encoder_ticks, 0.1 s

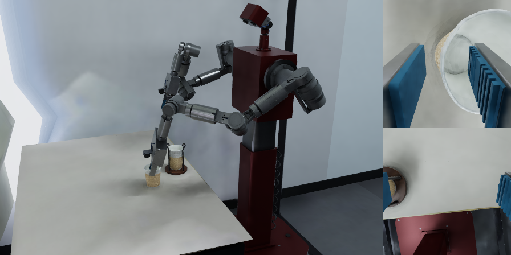R joints 165 -94 48 97 51 -132 -100, 403 -197 242, 30 6 -95, -15 -98 -11, 74. L joints -144 -97 138 -52 -41 77 -28, 555 123 89, 16 -30 -94, -25 -93 26, 28. Camera 946 1680 857, -32 -88 -34, -94 34 0
3923,976,2589,3153,2633,547,912,74,406,945,3618,1461,1579,2926,1733,28

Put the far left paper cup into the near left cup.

3921,974,2588,3153,2633,548,913,74,411,941,3620,1471,1582,2916,1737,1
